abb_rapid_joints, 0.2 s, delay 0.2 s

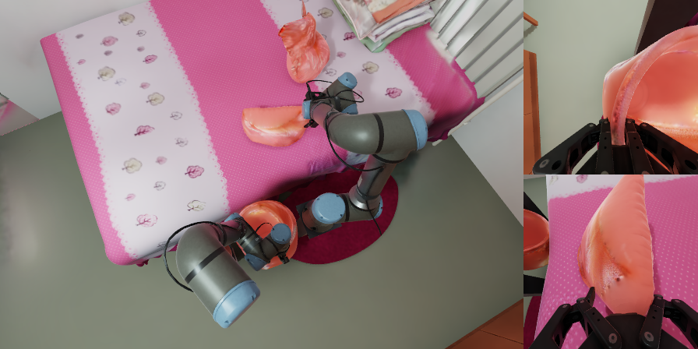R joints -105 -109 -120 -45 120 -97, 465 -370 44, 9 52 -85, 99 -16 0, 88. L joints -159 -95 -157 -25 80 -165, -87 -19 -51, -20 8 -98, 97 13 -19, 19. Camera -89 64 1296, 27 -11 -96, -36 -93 0
T_ROB_R: MoveAbsJ [-104.9,-109.0,-119.8,-45.3,120.4,-97.0], vmax, fine, tool0;
T_ROB_R: g_MoveTo 87.6;
T_ROB_L: MoveAbsJ [-158.5,-95.0,-157.4,-25.0,79.7,-165.2], vmax, fine, tool0;
T_ROB_L: g_MoveTo 19.4;

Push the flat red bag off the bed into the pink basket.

T_ROB_R: MoveAbsJ [-96.4,-110.8,-117.9,-45.7,122.3,-96.8], vmax, fine, tool0;
T_ROB_R: g_MoveTo 87.4;
T_ROB_L: g_MoveTo 0.0;
